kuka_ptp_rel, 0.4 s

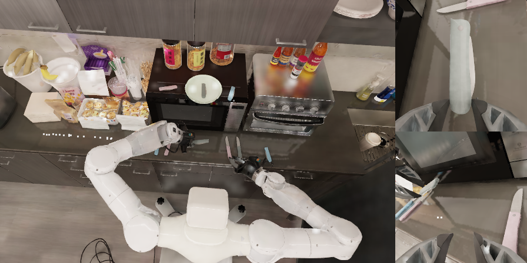R joints -21 -5 -11 -123 97 -1 6, 416 -128 97, 62 69 -37, 51 -71 -48, 19. L joints -22 -43 36 -98 -61 21 -29, 492 83 87, 29 -49 -82, -96 -13 -26, 20. Camera -84 34 1216, 50 3 -87, 10 -100 2

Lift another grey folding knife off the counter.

R: PTP_REL {A1 -5.82, A2 -6.96, A3 -3.15, A4 6.34, A5 -1.84, A6 -18.98, A7 11.56}
R: GRIP(19.0)
L: PTP_REL {A1 4.29, A2 8.76, A3 -3.27, A4 -16.33, A5 -6.90, A6 1.57, A7 25.03}
L: GRIP(0.0)
